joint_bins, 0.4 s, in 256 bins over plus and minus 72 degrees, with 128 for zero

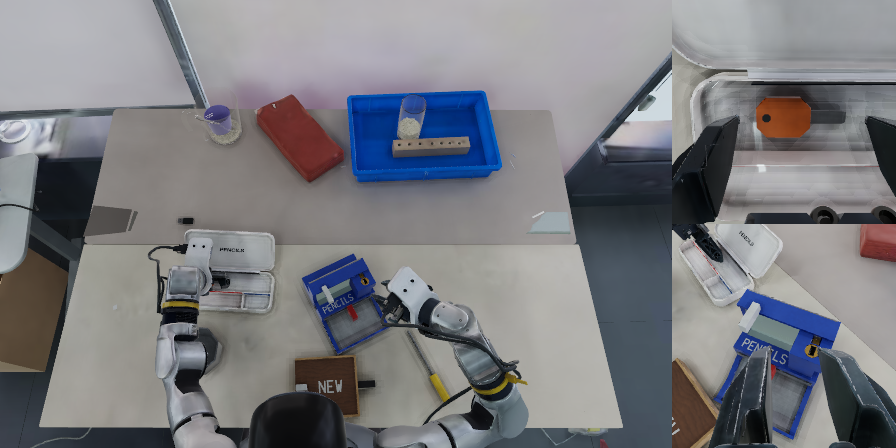R joints -30 -69 -21 -30 68 77 33, 276 -141 213, 55 63 -55, 75 -66 0, 24. L joints -70 35 -25 53 -29 76 -19, 386 215 22, 31 -4 -95, -12 -99 0, 72. Camera 36 -45 1039, 42 -3 -91, -7 -100 0

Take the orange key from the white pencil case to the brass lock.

128 128 128 128 128 128 128 74 128 127 127 132 129 124 127 221
